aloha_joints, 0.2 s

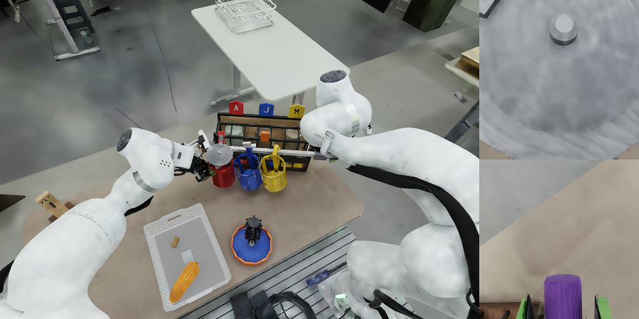R joints -38 -24 28 -136 -3 109 111, 396 -515 180, -14 -22 -97, -85 52 0, 40. L joints -25 23 -12 -96 -40 134 83, 550 -100 153, -2 -63 -78, -100 3 0, 31. Camera 21 49 943, 53 -27 -80, -45 -89 0
[-0.435, 0.403, -0.211, -1.674, -0.702, 2.347, 1.440, 0.37, -0.655, -0.415, 0.480, -2.370, -0.057, 1.910, 1.943, 0.49]

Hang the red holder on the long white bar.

[-0.430, 0.388, -0.209, -1.684, -0.704, 2.338, 1.443, 0.37, -0.655, -0.419, 0.483, -2.348, -0.063, 1.886, 1.947, 0.60]
